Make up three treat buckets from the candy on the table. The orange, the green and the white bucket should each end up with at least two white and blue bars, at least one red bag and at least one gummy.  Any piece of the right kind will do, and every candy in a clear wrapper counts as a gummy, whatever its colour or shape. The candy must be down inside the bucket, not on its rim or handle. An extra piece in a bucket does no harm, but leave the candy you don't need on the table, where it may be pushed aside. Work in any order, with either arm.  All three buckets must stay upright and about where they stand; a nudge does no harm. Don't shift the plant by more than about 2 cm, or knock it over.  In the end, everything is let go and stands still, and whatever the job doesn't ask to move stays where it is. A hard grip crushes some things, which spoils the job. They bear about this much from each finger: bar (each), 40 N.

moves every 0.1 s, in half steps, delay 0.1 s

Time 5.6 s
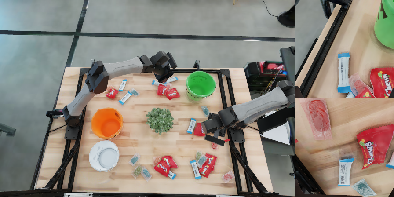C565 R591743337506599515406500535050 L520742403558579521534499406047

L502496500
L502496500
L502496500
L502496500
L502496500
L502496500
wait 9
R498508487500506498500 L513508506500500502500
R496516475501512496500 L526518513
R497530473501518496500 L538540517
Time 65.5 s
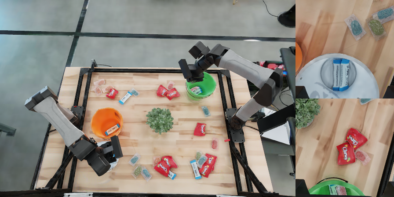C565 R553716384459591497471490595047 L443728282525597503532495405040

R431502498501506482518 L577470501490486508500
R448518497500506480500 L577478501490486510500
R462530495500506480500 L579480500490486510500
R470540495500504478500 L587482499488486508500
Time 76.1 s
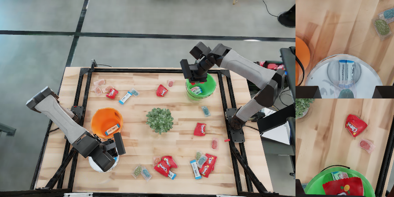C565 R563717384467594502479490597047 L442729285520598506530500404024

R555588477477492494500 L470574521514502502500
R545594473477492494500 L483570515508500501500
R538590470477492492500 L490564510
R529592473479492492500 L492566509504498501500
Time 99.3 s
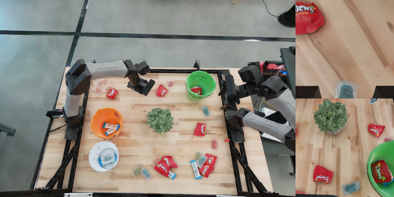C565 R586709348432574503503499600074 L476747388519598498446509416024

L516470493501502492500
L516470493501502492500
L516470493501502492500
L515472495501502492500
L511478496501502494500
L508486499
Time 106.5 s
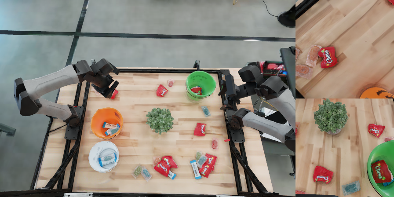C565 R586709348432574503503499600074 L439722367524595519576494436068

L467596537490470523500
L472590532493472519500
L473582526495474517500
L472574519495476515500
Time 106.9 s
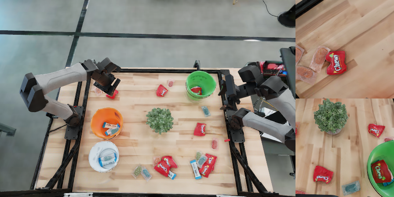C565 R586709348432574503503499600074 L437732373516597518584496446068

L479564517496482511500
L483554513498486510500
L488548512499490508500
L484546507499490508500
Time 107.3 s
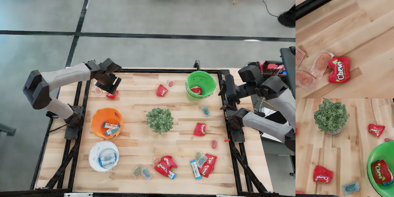C565 R586709348432574503503499600074 L439737376516596521586496450068

L483546505499490508500
L483546505497490508500
L483546507497492508500
L481546505496492510500
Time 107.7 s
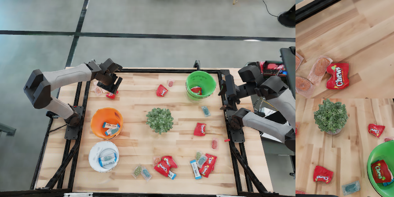C565 R586709348432574503503499600074 L440738378518595523587495451068

L478542498496492511500
L476538496494494511500
L476536496494494511500
L476536496494494511500
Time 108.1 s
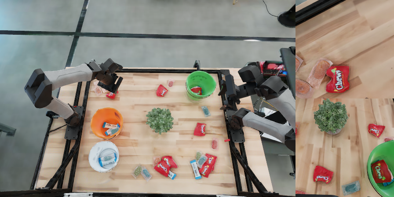C565 R586709348432574503503499600074 L440739379518595524587496452068

L476536496494494509500
L476534496494494509500
L479528494496494510500
L488516498499496506500
L496506501
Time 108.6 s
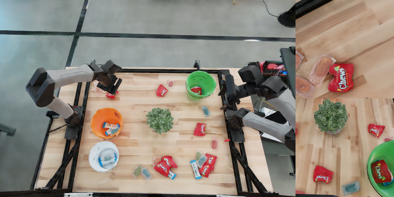C565 R586709348432574503503499600074 L438743378513597522589498454068

hold
hold
hold
L499522504497504504500
L499544508495506505500
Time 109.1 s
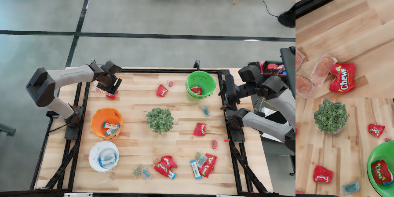C565 R586709348432574503503499600074 L438744379513597523589499454068

L497562508493506505500
L495568503495506505500
L498552500496506501500
L498538498496506501500
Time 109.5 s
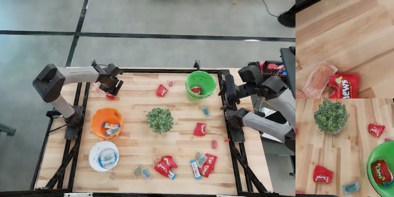C565 R586709348432574503503499600074 L438754381511597521589500454068

L500522498498506500500
L502516498
L502514498
L501518496
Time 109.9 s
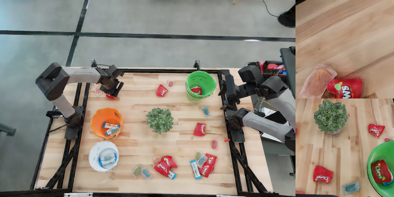C565 R586709348432574503503499600074 L438757381511597521588500453067

L501518496498502502495
L499518496498502502495
L498516498499500504493
L496516497499500504493
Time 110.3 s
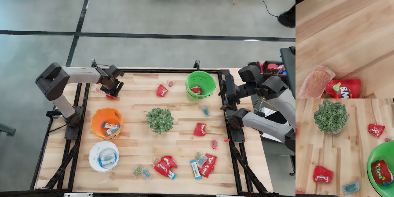C565 R586709348432574503503499600074 L438758381513597520588499452062

L496514497497500504493
L495514495497500504493
L495514495497502504495
L495516493497502504493
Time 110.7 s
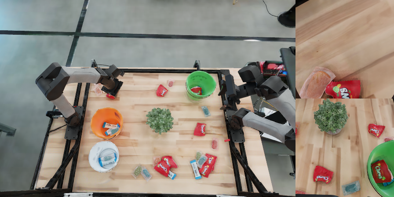C565 R586709348432574503503499600074 L439758381513597522588498453046

L494516491495502505493
L491516492497502506495
L492516490495502505493
L492516490495502505493
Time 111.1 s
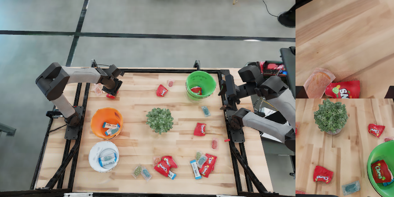C565 R586709348432574503503499600074 L439758382513597522588499453041

L492516490495502505495
L492516490495502505493
L492516490495502505495
L492516490495502505495
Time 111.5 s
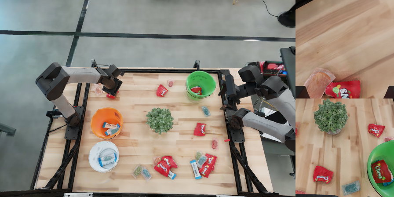C565 R586709348432574503503499600074 L439758382513597522588499453038

L499500496500502500506
L504486501505502495500
L513460508512502488500
L520434516520502479500
L522410516520502479500
L515404509515502484500
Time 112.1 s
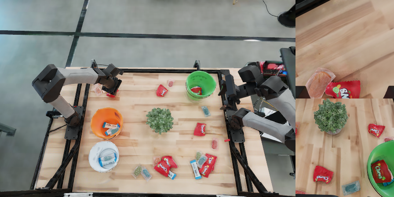C565 R586709348432574503503499600074 L440753383518595527588496453038

L510432504508502491500
L520450514508502491500
L522462516508502491500
L518466511507502493500
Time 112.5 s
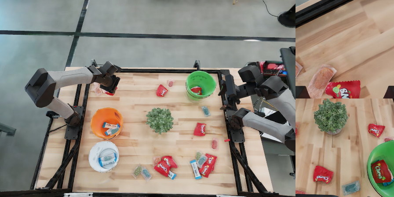C565 R586709348432574503503499600074 L439747382520594529588495453038

L516468511507502493500
L516468511507502493500
L516472511507502493500
L511480508505502495500
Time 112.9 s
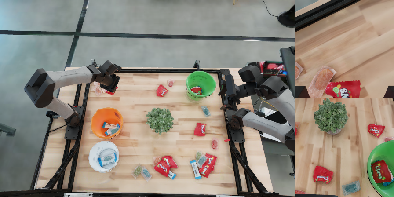C565 R586709348432574503503499600074 L440744384522592531588495453038

L504492503
hold
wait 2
L511474504505502495500
L523448510508502489500
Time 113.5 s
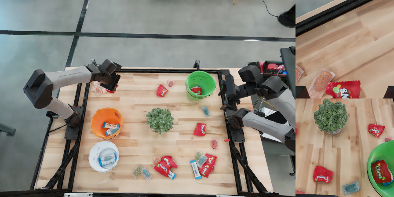C565 R586709348432574503503499600074 L441742384523592531588494453038

L531412495511506484500
L537392476511512482500
L527392438506516487500
L521400414502518488500
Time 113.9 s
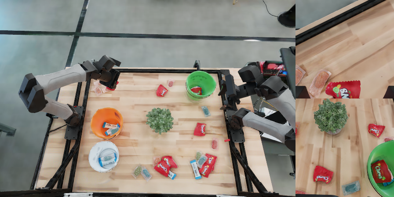C565 R586709348432574503503499600074 L444728382530589535585492448038

L512430407499514494500
L509454416499510496500
L505472424498506500500
L502484443498502502500
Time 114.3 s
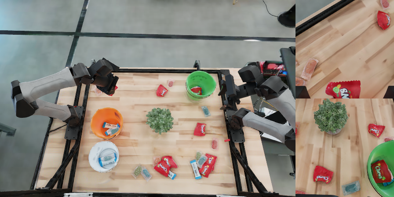C565 R586709348432574503503499600074 L445716366536588531578489438038

L502490441498502502500
L499494435499502504500
L496498420499504504500
L500498441500500502500
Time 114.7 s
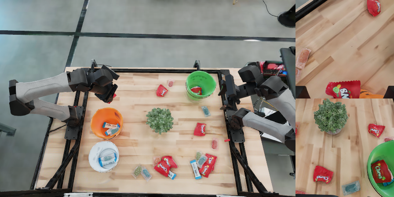C565 R586709348432574503503499600074 L445714354535590527574491433038

L500504443500498502500
L497512437501500504500
L495516422501502506500
L496516440
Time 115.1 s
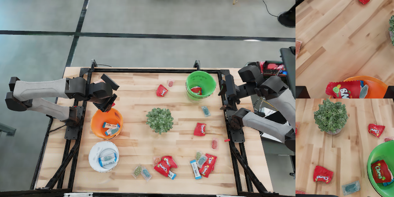C565 R586709348432574503503499600074 L444714342535590525570493429038

L489530445500496510500
L483546444501500516500
L479554444500502520500
L470578464501500527500
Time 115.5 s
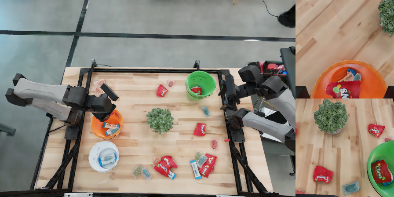C565 R586709348432574503503499600074 L443716330533591523566495425038

L458596485500500533500
L458598495500500533500
L475600494498502522500
L487602494498502514500
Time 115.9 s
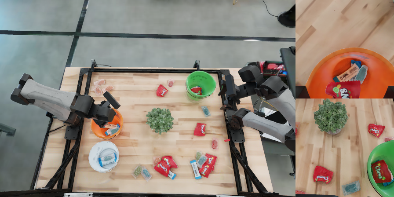C565 R586709348432574503503499600074 L439728328523594524566503425038

L483580495498502514500
L485572495498502512500
L497568493497502504500
L505564493496502499500
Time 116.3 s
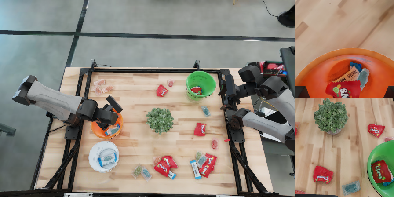C565 R586709348432574503503499600074 L442737327526594523566500425038

L503556492496502499500
L497540493497502504514
L486532498498502510513
L480530499500502512507
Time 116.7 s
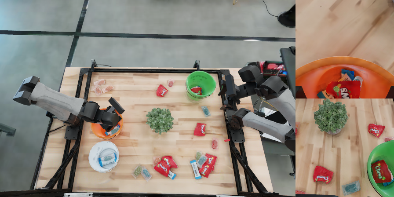C565 R586709348432574503503499600074 L445740327530593522566496425048

L482528499498502510500
L493508495497502504500
L505488493496502499500
L517448493497502493500
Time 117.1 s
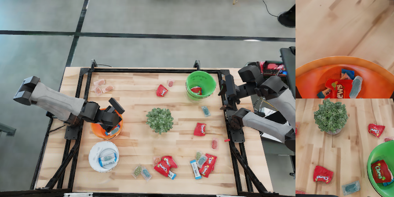C565 R586709348432574503503499600074 L445741326530593521566496425049

L532410493496502487500
L547386512498500486500
L547382533500498490500
L543410554502496498500
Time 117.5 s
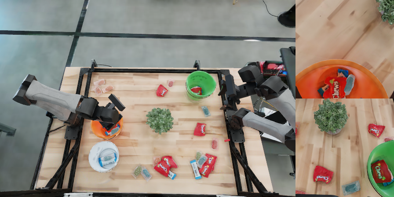C565 R586709348432574503503499600074 L449724328533592521566493426049

L544440561505498505500
L534470551504502511500
L540484550503502509524
L552490552501502506524
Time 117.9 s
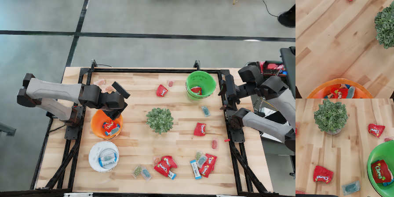C565 R586709348432574503503499600074 L455716336531592525569496428056

L554494550501500504511
L558502549
L566508550498500500500
L574510554
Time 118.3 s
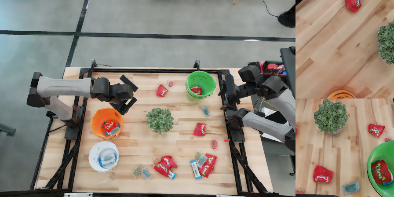C565 R586709348432574503503499600074 L465715346529592526571498430074

L574516552498498500500
L575520550498498498500
L577522550
L554518538
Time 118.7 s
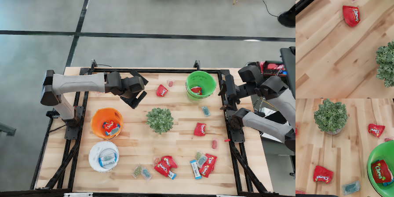C565 R586709348432574503503499600074 L475718353529592527573497431074

L554520538500500498500
L562522541500498498500
L576526552499496496500
L559526543
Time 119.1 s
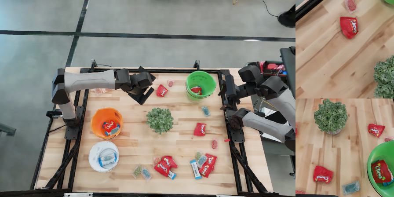C565 R586709348432574503503499600074 L485720359530591528574497432074

L556528542498498500500
L563528544500498498500
L572534551500496498500
L555534544
